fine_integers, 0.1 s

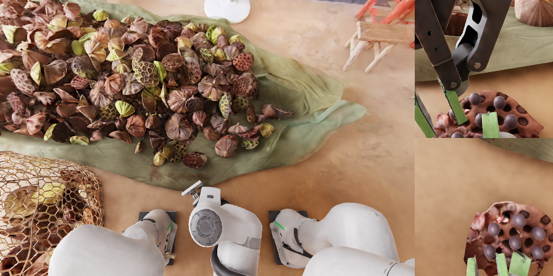R 73 62 83, -5 -5 -100, 64 -77 0, 20. L 78 24 55, 87 29 -40, 31 -95 0, 0. Camera 172 76 779, 32 0 -95, 0 -100 0
7321,6203,8308,29267,10587,-1065,1952,7770,2430,5509,-24579,-3895,-16138,0

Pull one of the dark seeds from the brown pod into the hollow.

7243,6031,7736,29224,10696,-1068,1955,7681,2328,4621,-24610,-3866,-16142,34
